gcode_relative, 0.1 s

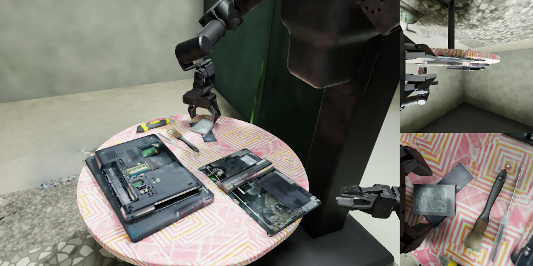R 240 -266 35, 0 0 -100, 65 -76 0, 92. L 22 273 35, 86 -52 0, 1 0 100, 31. Camera 618 703 636, -29 -79 -54, -94 35 0

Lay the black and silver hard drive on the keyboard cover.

T1 G91 G1 X0.3 Y-0.4 Z-2.7 A-0.4 B0.0 C-0.3 S92.7
T2 G91 G1 X0.0 Y0.0 Z0.0 A0.0 B0.0 C0.0 S30.1
